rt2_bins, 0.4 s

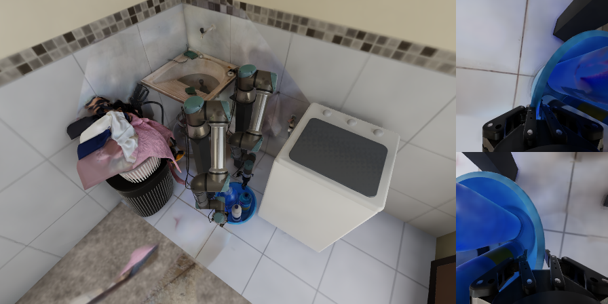R -245 -16 -766, -7 16 -99, 30 -94 -17, 43. L -323 319 -803, 9 -33 -94, 29 -90 34, 8. Camera -784 774 1001, 42 -44 -79, -72 -69 0

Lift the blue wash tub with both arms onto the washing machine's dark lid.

0 128 128 125 128 128 128 128 128 128 128 128 128 128 254
